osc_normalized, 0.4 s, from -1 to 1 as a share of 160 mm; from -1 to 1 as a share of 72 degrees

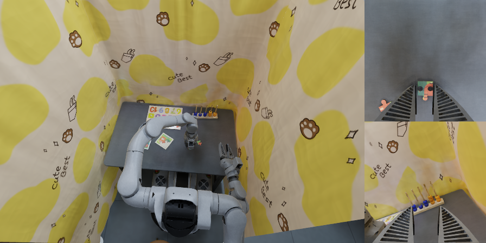R 426 -262 212, 97 16 -17, 7 -91 -41, 47. L 488 -38 25, 0 -1 -100, -3 100 -1, 31. Camera -159 3 1384, 54 2 -84, 8 -100 2

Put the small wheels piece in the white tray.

[0.000, 0.000, 0.000, 0.000, 0.000, 0.000, 0.21, 0.005, 0.004, -0.029, 0.005, 0.000, 0.000, 0.48]
